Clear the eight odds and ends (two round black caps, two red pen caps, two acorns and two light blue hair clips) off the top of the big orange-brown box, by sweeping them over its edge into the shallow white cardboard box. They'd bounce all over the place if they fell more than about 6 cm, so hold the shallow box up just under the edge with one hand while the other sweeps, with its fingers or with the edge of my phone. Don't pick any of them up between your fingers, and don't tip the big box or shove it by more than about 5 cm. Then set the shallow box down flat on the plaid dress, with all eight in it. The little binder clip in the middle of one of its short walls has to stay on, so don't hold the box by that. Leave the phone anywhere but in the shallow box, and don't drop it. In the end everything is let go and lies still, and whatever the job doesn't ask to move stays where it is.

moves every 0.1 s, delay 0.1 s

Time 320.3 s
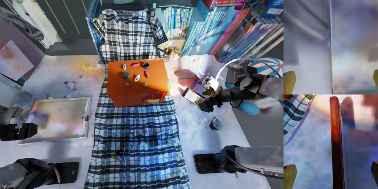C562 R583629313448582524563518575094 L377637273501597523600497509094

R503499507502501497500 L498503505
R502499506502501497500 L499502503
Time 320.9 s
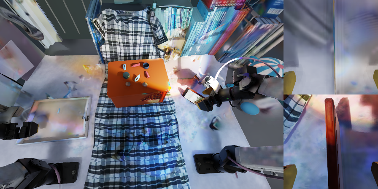C562 R583629314449582526564516575094 L376638274500597523600497510094

R501498501
R500498501
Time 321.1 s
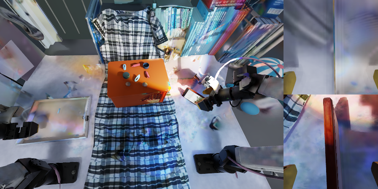C562 R583629315450583526564516575094 L376638274500597523600497510094

R500498501
R500498501
R500498501
hold
hold
R500498501
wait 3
R500499500500500500460 L500499500500500500460
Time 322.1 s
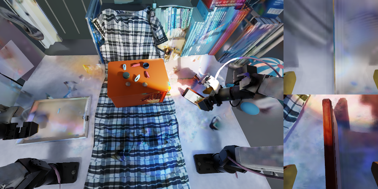C562 R584629315450583526565515575094 L376638274500597523600497510094

R500499500500500500460 L500499500500500500460
R500499500500500500460 L500499500500500500460
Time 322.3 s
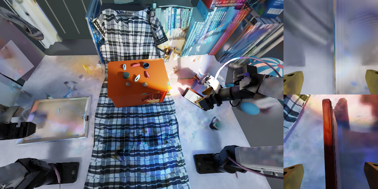C562 R584629315450583526565515575066 L376638274500597523600498510065

R500500500500500500460 L500500500500500500460
R500500500500500500460 L500500500500500500460
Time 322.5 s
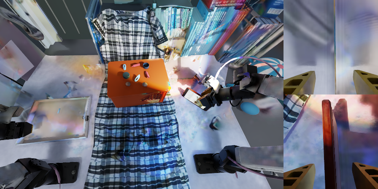C562 R584629315450583527565515575027 L376638274500597523600498510026

R500500500500500500473 L500500500500500500474
R500500500500500500488 L500500500500500500491
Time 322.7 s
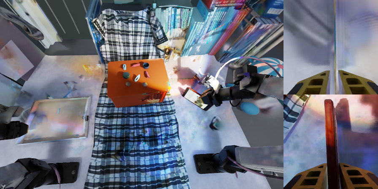C562 R584629315450583526564515575013 L376638274500597523600498510006

R500500500500500500488
R500500500500500500488
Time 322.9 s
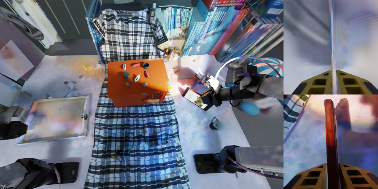C562 R584629315450583526564515575013 L376638274500597523600498509003

hold
R500491499 L502488500500501500497
R500481498 L503476500500503500497
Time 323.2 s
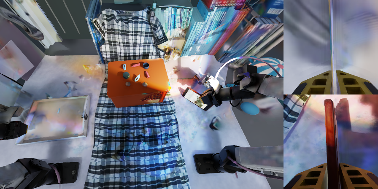C562 R584629315450583526565515575013 L376638274500597523600498509003

R500465497 L515465504501509500497
R499453497 L527459506501514500497
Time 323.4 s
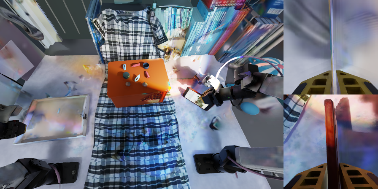C562 R584626315451583526565515575013 L376634275500597523600498508003

R498444498503497501490 L544465505500520499497
R496442498504494500490 L554473503498522497497
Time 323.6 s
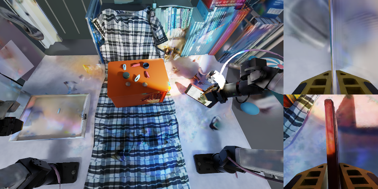C562 R584618316452583528565512575013 L379627277499597525600501500003

R493441499505490499490 L558481498498520496497
R491440501507487499490 L557483495498516497497
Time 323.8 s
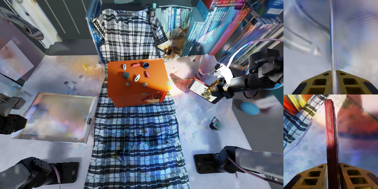C562 R584606317452582531562507578013 L390623279504597524599500484003

R484445505508485498490 L553486491499510498497
R478450508509484498490 L551491486498504497497
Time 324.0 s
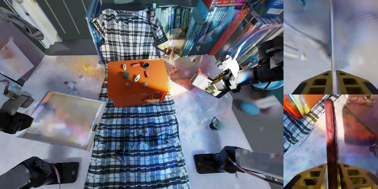C562 R584598319452582532559503581013 L396620280505597524597501477003

R468463513509483498490 L547498480497498497497
R463474518509484497490 L543501477496494497497
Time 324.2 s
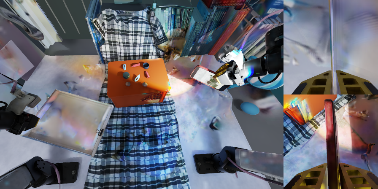C562 R580589321451581533552496586013 L404617279506597525596501471003

R456489526508485497490 L540502477496491497497
R452498532509487497490 L538502478496489498497
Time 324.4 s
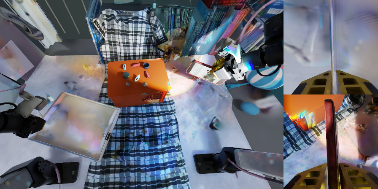C562 R573585323449580532543491590013 L412617277507597524595500470003

R450502539511488497490 L537503479497488498497
R450501544514490497490 L536503479497487498497
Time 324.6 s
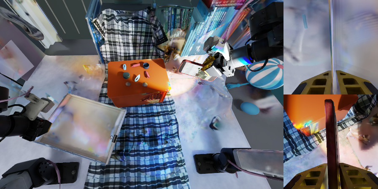C562 R562586326448580529531487594013 L420616274508597524595500470003

R450499548516491497490 L535503480497485499497
R449497550517491497490 L534503482497483499497
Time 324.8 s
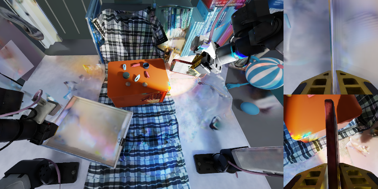C562 R556586330448580528525483595013 L426615272508597524596499470003

R448496551517491498490 L533504483498481500497
R448496551517491498490 L532504486499480500497
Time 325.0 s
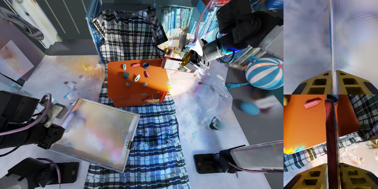C562 R547587335447580530518477596013 L433615269508597523596499471003

R447497550517491498490 L532503489500479500497
R447497549517490498490 L533502492501478500497
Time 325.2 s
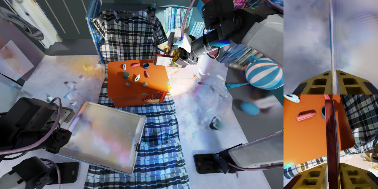C562 R538588341447579531512471595013 L440616265507598521596498474003

R446497544517490498490 L536499496503478500497
R447499539516489499490 L540495499505478498497
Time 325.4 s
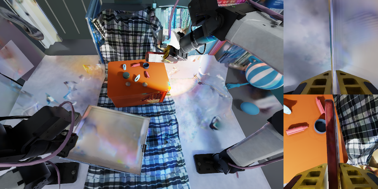C562 R529588346446578532506466594013 L445617262503598518598501478003

R450500529513490500490 L543494502506479497497
R452502523511491500490 L544495502507480496497
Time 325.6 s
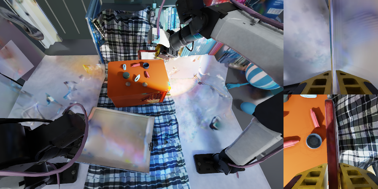C562 R521589350445577532500461592013 L452617260500598517599503484003

R455503516508492501490 L542495507507482496497
R457504512507492501490 L541495512506483496497
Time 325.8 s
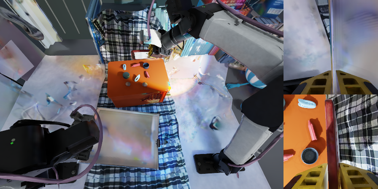C562 R514590351444577531495459591013 L458617259498598518599504490003

R465506509504494502490 L536495519506484496497
R473509506502496501490 L532496524506486496497
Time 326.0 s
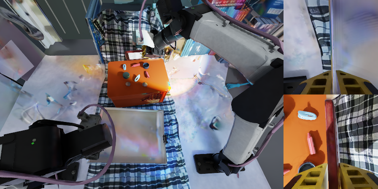C562 R507591352443576530491457590013 L465617260497598519600503497003

R482511505500498501490 L526496526506489497497
R487512504499500501490 L523496527505491498497
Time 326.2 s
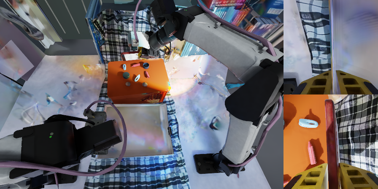C562 R503592351442576528488458590013 L470617263498598520600502502003

R491508506 L514496522505493498497
R493504507 L506497516505495499497
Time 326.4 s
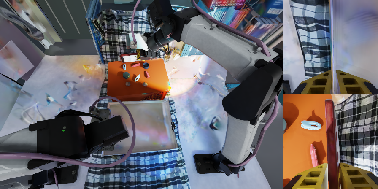C562 R502594351442577527487459590013 L474617265498598520600501506003

R494504508 L500497510504497499497
R494504508 L498497509504497500497
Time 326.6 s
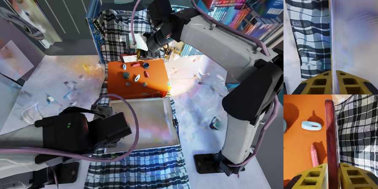C562 R502594350442577527488459590013 L475617266498598520600500507003

R494503508 L498497509504497500497
R494503508 L498497509504497500497
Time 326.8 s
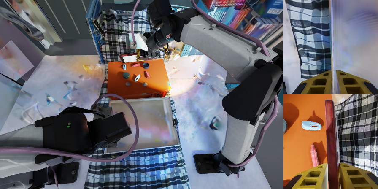C562 R502594350442577527488459590013 L475617267498598520600501507003

R495503507 L499497508504498500497
R496503506 L500498506503499499497
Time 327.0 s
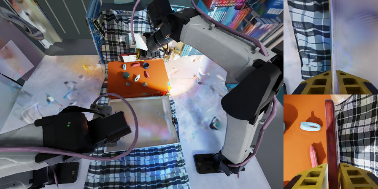C562 R501594351442577527488459591013 L475617267497598522600501508003

R497502504 L501498503
R499502502 L500498503
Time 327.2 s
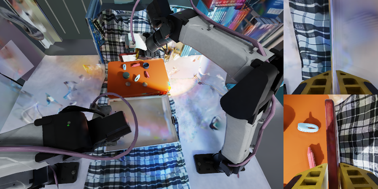C562 R501595352441576528489458590013 L475617268497597522600501509003

R500501501 L500498502
L500499502
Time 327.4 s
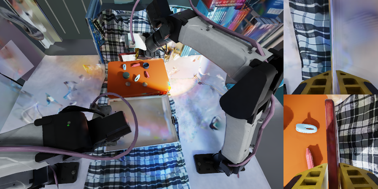C562 R500595352441576528489458590013 L475617268497597522600501509003

L500498502
L500499502
L500499502
L500499502
hold
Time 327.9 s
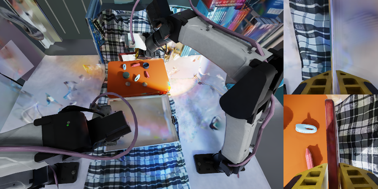C562 R500595352441576529489458590013 L474617268497597523600501509003

hold
hold
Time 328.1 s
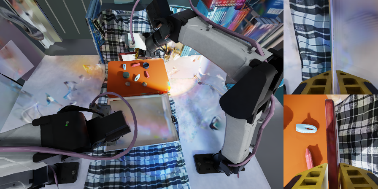C562 R500595353441576529489458590013 L475616268498597523600500509003

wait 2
R502501487498499500490
R503501476497499499490
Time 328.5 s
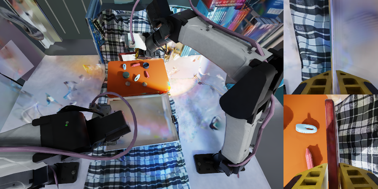C562 R500595353441575529489457590013 L475616268498597523600500509003

R505500463495499499490
R506500451493500498490
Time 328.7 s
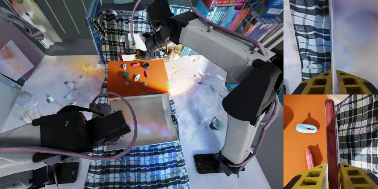C562 R501595352440574530490455589013 L475616268498597523600500509003

R507499443491500498490
R507500441490500498490
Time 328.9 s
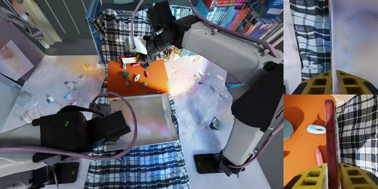C562 R501595346441575530489456589013 L475616269498597524600500509003

R507500443490500498490
R508499445490500499490
